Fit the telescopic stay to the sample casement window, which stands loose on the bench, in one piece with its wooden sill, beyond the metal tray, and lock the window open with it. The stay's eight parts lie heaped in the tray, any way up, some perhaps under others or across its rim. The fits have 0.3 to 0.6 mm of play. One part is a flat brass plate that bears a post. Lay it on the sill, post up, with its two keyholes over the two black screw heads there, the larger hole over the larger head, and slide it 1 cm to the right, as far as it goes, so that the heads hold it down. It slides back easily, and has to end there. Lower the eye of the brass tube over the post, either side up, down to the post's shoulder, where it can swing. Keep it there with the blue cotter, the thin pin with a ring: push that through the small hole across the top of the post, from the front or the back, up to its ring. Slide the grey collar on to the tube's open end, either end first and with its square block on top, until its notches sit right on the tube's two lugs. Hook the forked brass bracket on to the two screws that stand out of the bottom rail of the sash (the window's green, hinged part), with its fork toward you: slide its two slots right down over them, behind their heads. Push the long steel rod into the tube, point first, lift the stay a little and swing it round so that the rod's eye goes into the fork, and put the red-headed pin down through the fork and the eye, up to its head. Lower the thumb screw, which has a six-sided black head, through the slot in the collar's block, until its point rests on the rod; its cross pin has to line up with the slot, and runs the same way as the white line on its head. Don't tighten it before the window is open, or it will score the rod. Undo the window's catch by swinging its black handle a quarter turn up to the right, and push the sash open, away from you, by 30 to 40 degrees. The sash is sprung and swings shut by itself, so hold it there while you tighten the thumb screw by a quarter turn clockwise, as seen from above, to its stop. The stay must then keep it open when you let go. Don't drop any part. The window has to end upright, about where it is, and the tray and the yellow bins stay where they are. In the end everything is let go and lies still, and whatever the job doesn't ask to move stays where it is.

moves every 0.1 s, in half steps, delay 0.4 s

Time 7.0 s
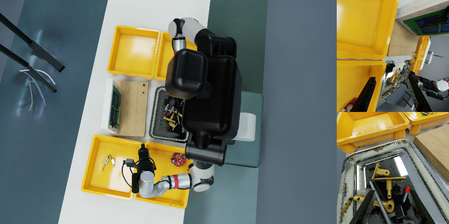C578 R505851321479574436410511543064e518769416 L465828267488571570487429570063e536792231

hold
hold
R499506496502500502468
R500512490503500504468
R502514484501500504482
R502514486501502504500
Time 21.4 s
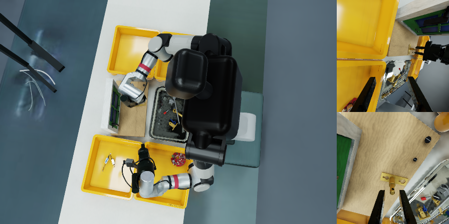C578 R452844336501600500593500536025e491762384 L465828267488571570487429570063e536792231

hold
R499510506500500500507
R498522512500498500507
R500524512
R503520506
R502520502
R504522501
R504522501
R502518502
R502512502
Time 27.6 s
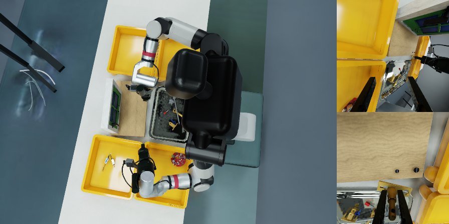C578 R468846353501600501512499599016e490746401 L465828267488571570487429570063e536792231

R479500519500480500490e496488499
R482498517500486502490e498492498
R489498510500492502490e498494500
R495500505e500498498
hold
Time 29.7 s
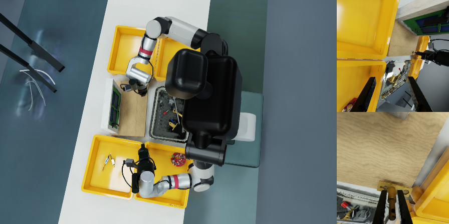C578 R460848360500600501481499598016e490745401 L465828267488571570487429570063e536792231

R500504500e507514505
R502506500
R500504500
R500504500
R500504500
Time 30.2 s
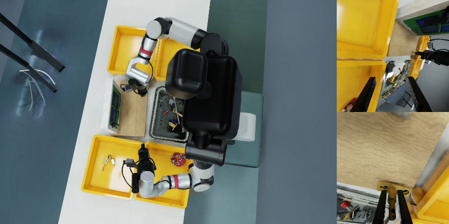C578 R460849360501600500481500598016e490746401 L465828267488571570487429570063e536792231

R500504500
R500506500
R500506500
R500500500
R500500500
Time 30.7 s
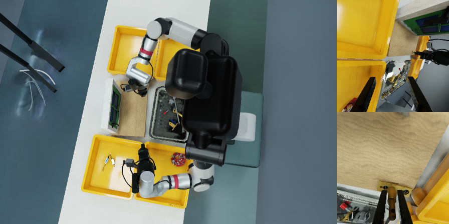C578 R460850360501600500481500598016e491747401 L465828267488571570487429570063e536792231

hold
hold
R498502502
R496502503
R498500502
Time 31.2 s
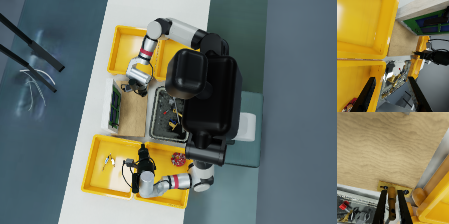C578 R460851360501600500481500598016e491748401 L465828267488571570487429570063e536792231

R500500502
R502500500
hold
R500500500
R500500498
R498500498
R496500501
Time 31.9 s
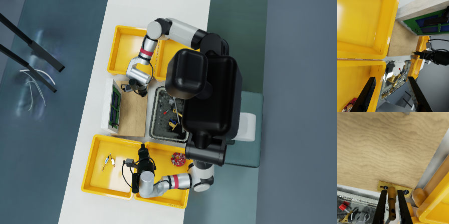C578 R460851360501600500481500598016e491748401 L465828267488571570487429570063e536792231

hold
R498500502
hold
R500500500
R500502500
R500504500
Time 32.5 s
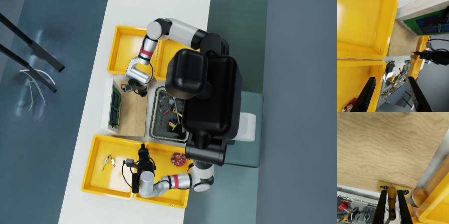C578 R460851360501600500481500598016e491748401 L465828267488571570487429570063e536792231

hold
hold
hold
hold
R500502500
R500504500
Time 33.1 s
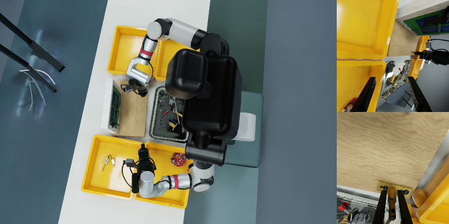C578 R460852360501600500481500598016e491748401 L465828267488571570487429570063e536792231

R498506500
R500506500
R500500500
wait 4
R502502502
R502502502
R505502503500502500490
R505502505
R503502508
R503502508
R503502510
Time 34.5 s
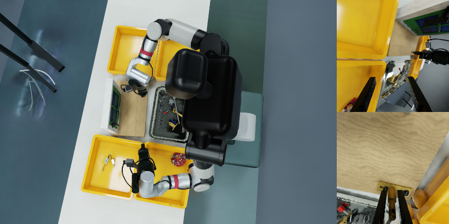C578 R460852360500600500481500598016e491748401 L465828267488571570487429570063e536792231

R503502510
R505502509
R506502511
R504502512
R504502512
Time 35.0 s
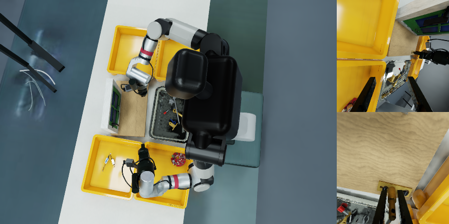C578 R460852361500600500481500598016e491748401 L465828267488571570487429570063e536792231

R502502514
R502502516
R502502516
R503502518
R503502520
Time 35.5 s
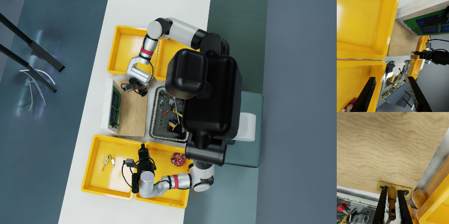C578 R460852361500600499481501598016e491748402 L465828267488571570487429570063e536792231

R503502522
R503502520
R503502518
R501502508
R501502508
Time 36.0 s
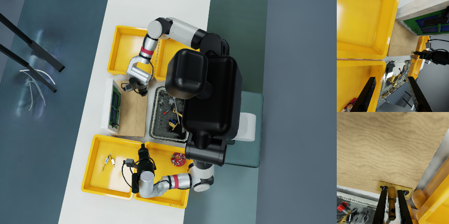C578 R460852361500600498481502598016e492748402 L465828267488571570487429570063e536792231

R501502508
R501502508
R501502508
R501502508
R501502504500500500514
R500500500500500500509
R500492500500500500506
R500486498
R498458498
R500434498
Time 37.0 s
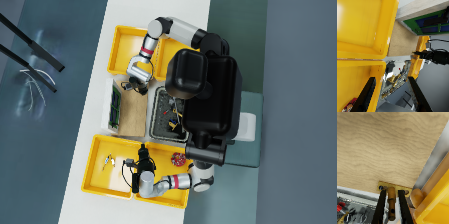C578 R460852363500600499481501598021e492747403 L465828267488571570487429570063e536792231

R495424497
R498426498
R498426498
R498426498
R497456496
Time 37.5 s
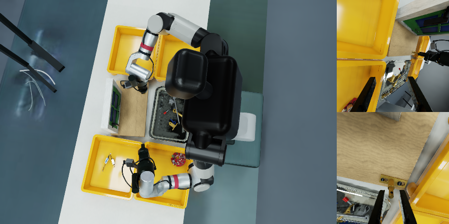C578 R461843363501600500481500598025e492742406 L465828267488571570487429570063e536792231

R497486496
hold
hold
R503502495e498502498
R508508487500506498500e495510493
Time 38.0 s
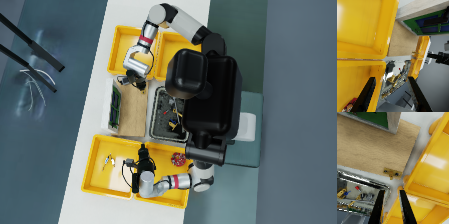C578 R460828363500600500481500598025e493733410 L465828267488571570487429570063e536792231

R516520473499510496500e492520485
R523530462499514494500e491530479
R531536451499518494500e490538473
R539540439499522494500e489544469
R548542432497524492500e491550465
R553542425497528490500e494554460
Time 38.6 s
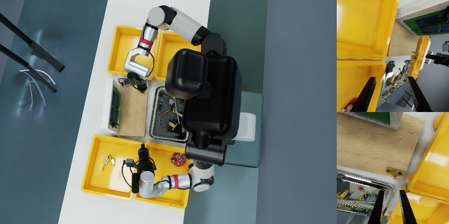C578 R462831360502600499488501599025e492736407 L465828267488571570487429570063e536792231

R559542420497530490500e497558456
R562540414497530490500e501560453
R566534413496532488500e505560453
R568528413494532489500e509556454
R568524415496530488500e513552455
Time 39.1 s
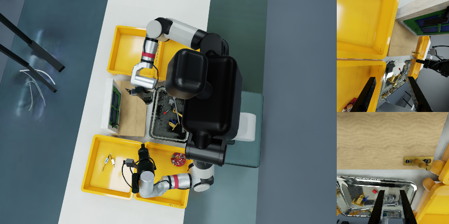C578 R474841343508600497513502599025e490748399 L465828267488571570487429570063e536792231

R565518419497528490500e515548455
R560512426495528491500e516542461
R553506437497524490500e515534465
R543504447497518492500e514528470
R530502459497514494500e511522478
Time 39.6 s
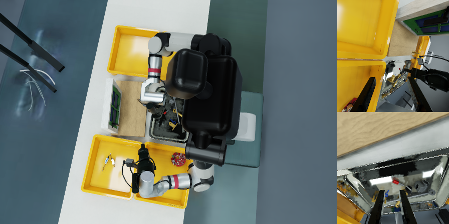C578 R491849321516598490543502590025e492762387 L465828267488571570487429570063e536792231

R519500477499508496500e508512487
R506498489e503504493
R499500496
hold
hold
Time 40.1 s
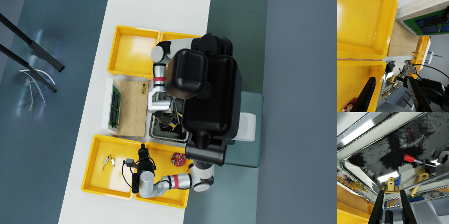C578 R502851308520597485559501581025e495770379 L465828267488571570487429570063e536792231

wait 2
R502512498500502500509
R503524495502502500509
R506524497504500497505
R506520497
R506518499
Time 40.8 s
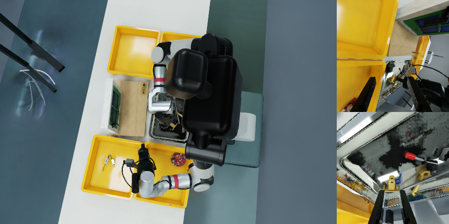C578 R502851307520597484560501580027e496770378 L465828267488571570487429570063e536792231

R506520499
R504520497
R504512497
R502506500
R502506500
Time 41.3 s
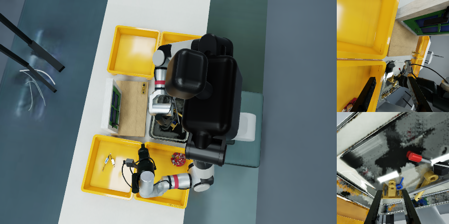C578 R503856306521597486560499580033e497773376 L465828267488571570487429570063e536792231

R504508499
R504508499
R502506500
hold
R500500500500500500467
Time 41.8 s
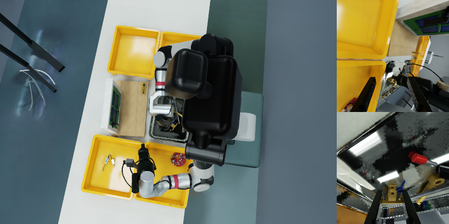C578 R503859306521597486560499580033e498774375 L465828267488571570487429570063e536792231

R500500500500500500467
R500500500500500500482
R500500500500500500483
R500500500500500500483
hold
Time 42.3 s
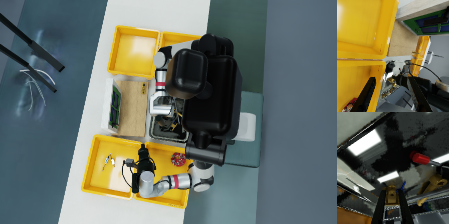C578 R504860306521597486560499580018e498774375 L465828267488571570487429570063e536792231

R500496500
R500490500
R500480502
R498472502
R496468499
R496468499
R498480500
R498492500
hold
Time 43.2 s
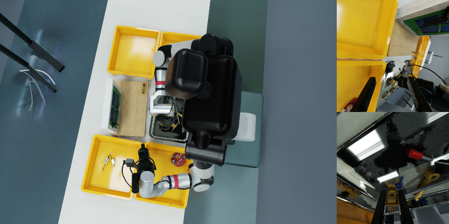C578 R504856306521597486560498580018e497773376 L465828267488571570487429570063e536792231

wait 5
R496500501e500500500
R490500498500506502490e500500500
R479498497503516504490e500500500
R471496494503522504490e500500498
R462496492503528504490e500500498
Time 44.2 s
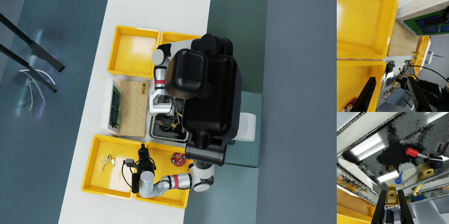C578 R504852306521597486560499580018e496771376 L465828267488571570487429570063e536792231

R454494491503534506490e501502496
R448492492503538506490e501502496
R444492492503544506490e501502496
R438490493503550506490e501502496
R435488496501554506490e501502496
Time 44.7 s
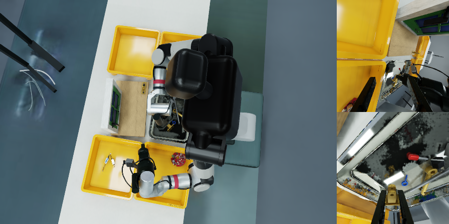C578 R496851305515598485575499566018e496771376 L465828267488571570487429570063e536792231

R429486501501558506490e501502496
R430486505501560504490e501502496
R428484507499562504490e501502494
R429484513499564504490e501502496
R430484517499566504490e501502496
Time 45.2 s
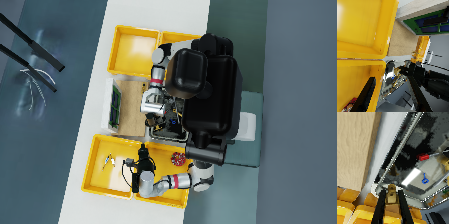C578 R479848304502599483597502525018e496771375 L465828267488571570487429570063e536792231

R432486520496566503490e501502494
R437486524494566503490e501502496
R439486527496566503490e501502496
R444488529494566503490e501500494
R448488532494564503490e501502496
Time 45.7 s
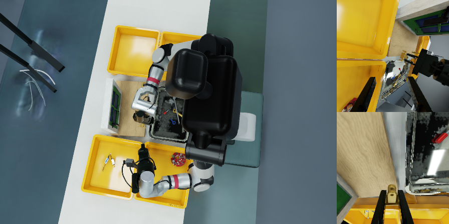C578 R460844307488598485593506464018e496772374 L465828267488571570487429570063e536792231

R453490535494560501490e501502496
R458492533494558501490e501502496
R465494534494554501490e501502496
R470496531494548501490e502502498
R474498530496544501490e500500498
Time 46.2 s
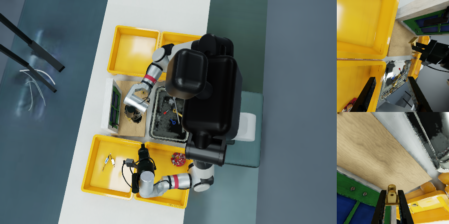C578 R444840316478597491554505416018e496772373 L465828267488571570487429570063e536792231

R480498525496538501490e502500498
R483496523496532503490e502502498
R489498518498526500490e502502498
R492502513498518500490e499500496
R495500505498510500490e500500498
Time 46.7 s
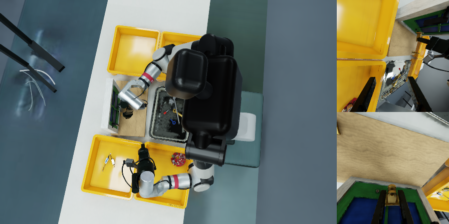C578 R435838325475597498509500400018e496772373 L465828267488571570487429570063e536792231

Re500500498
hold
hold
hold
hold
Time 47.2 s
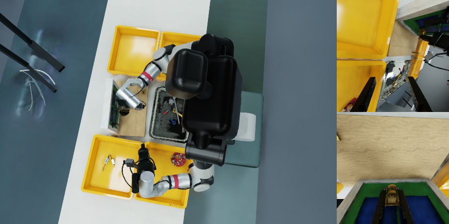C578 R433838328474597500491498400018e496772373 L465828267488571570487429570063e536792231

R500502500
R498504500
R496504499
R496504499
R496502499
R496502499
R496502499500498500490
R496502499
R496502499
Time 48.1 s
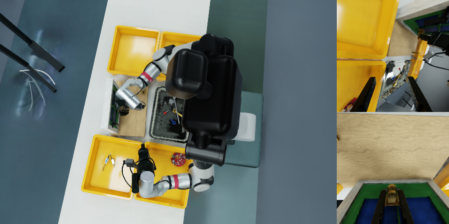C578 R432839328474597501490498400018e496772372 L465828267488571570487429570063e536792231

R498502498
R498502498500500498490
R498502498e500502488
R495502497
R498506498
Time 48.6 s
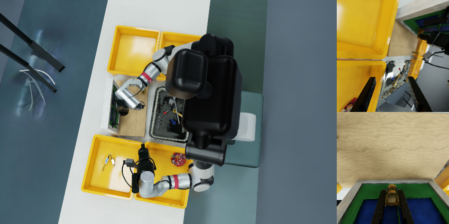C578 R432840328474597501491498400018e496772371 L465828267488571570487429570063e536792231

R498504500
R498500498
R498502498
hold
R498502500
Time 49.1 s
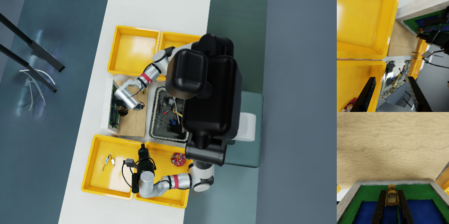C578 R431841328475597501491498400018e496772369 L465828267488571570487429570063e536792231

R498504498
hold
R500502498
R500502500
R500504500
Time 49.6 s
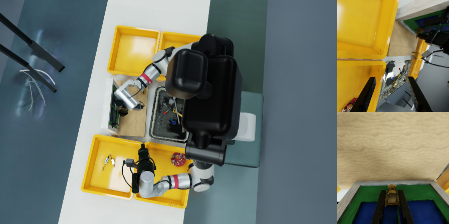C578 R431841328475597501491498400018e496772369 L465828267488571570487429570063e536792231

R500504500
R500506500
R500506500
R500506500
R500504500
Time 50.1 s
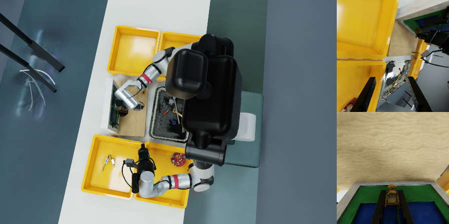C578 R431842328475597501491498400018e496772369 L465828267488571570487429570063e536792231

R500504500
R500506500
R500506500
R500504500
R500506502
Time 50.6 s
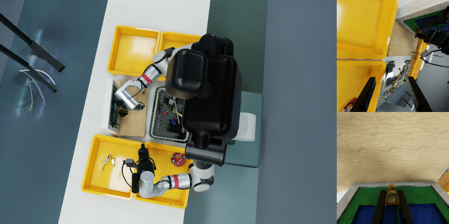C578 R431843328475597500491498400018e496772368 L465828267488571570487429570063e536792231

R500506502
R500506500
R500504500
R500504500
R500506500
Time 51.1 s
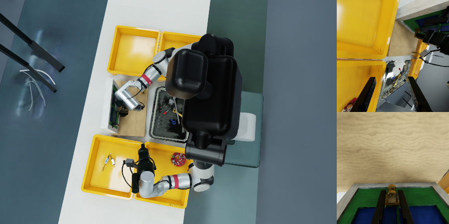C578 R431844328475597500491498400018e496772368 L465828267488571570487429570063e536792231

R500506500
hold
R500504500
R500506500e494494503
R500506500e494494503
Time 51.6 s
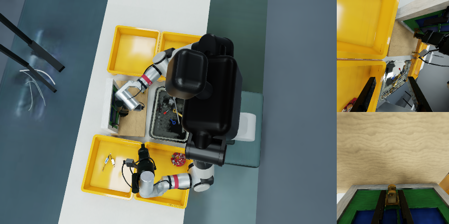C578 R431845328475597501491498400018e496772368 L465828267488571570487429570063e536792231

hold
R500500500
hold
hold
hold
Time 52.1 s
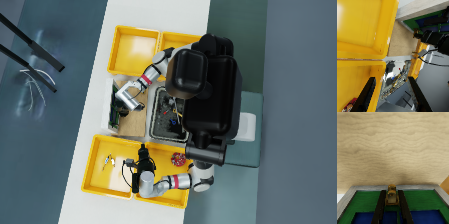C578 R431846328475597501491499400018e496772368 L465828267488571570487429570063e536792231

R500500500500500500514
R500500500500500500509
R500500500500500500506
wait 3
R502494502
R504486501
